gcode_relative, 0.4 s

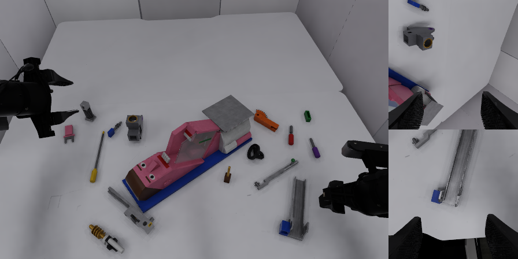R 208 -265 193, 30 12 -95, -12 -98 -16, 59. L 435 266 297, 66 -37 -65, 72 9 69, 52. Camera 7 37 688, 63 -5 -77, -8 -100 0

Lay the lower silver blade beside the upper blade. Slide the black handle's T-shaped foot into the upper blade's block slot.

T1 G91 G1 X11.7 Y2.6 Z-18.1 A-0.5 B5.0 C-2.7 S57.7
T2 G91 G1 X37.3 Y11.9 Z-24.1 A-7.7 B4.2 C6.1 S51.6
